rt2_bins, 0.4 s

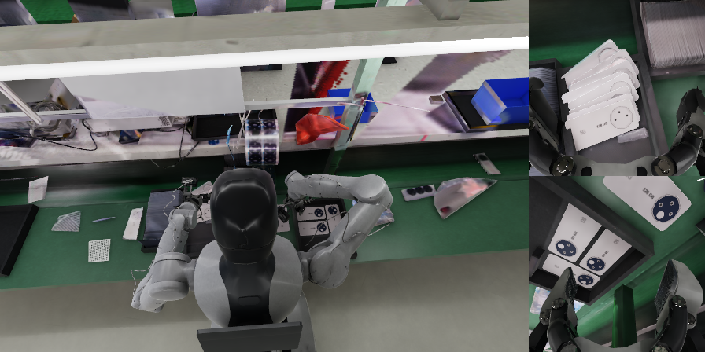R 355 -218 180, -1 0 -100, 79 61 -1, 87. L 458 246 230, 81 -11 -57, -13 -99 0, 120. Camera -179 -50 1368, 53 -2 -85, -7 -100 -2

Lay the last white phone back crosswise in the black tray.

0 145 164 69 129 127 226 69 128 128 128 128 128 128 0
